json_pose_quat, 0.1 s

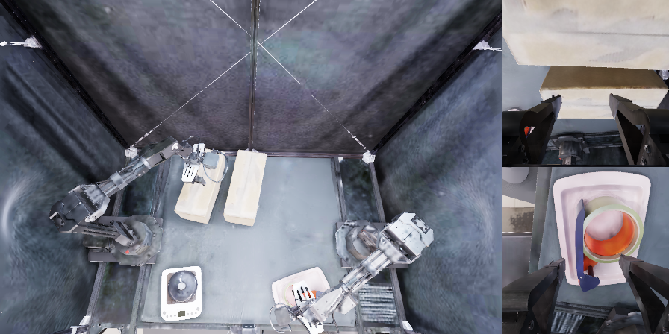R -224 -192 118, 1 0 -100, 94 33 1, 58. L 216 172 233, -9 -39 -92, 98 -18 -1, 58. Camera -176 11 1143, 43 -1 -90, 2 -100 2
{"right": {"position": [-0.224, -0.192, 0.118], "rotation": [0.004, 0.578, 0.816, 0.005], "gripper": 0.058}, "left": {"position": [0.216, 0.172, 0.233], "rotation": [0.124, 0.753, 0.627, -0.160], "gripper": 0.058}}

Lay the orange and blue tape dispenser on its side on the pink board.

{"done": true}
